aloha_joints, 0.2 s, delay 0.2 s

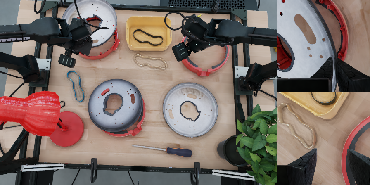R joints -23 82 53 -38 -1 36, 118 -169 118, 14 37 -92, 54 -80 -25, 40. L joints 22 70 45 -53 -12 43, 119 270 117, 27 -11 -96, -90 31 -29, 3. Camera -273 17 1012, 22 0 -98, 3 -100 1
[0.391, 1.219, 0.786, -0.926, -0.208, 0.742, 0.03, -0.393, 1.425, 0.919, -0.663, -0.024, 0.628, 0.50]

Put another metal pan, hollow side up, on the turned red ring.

[0.385, 1.219, 0.785, -0.927, -0.210, 0.742, 0.00, -0.404, 1.734, 1.130, -0.943, -0.002, 0.737, 0.50]
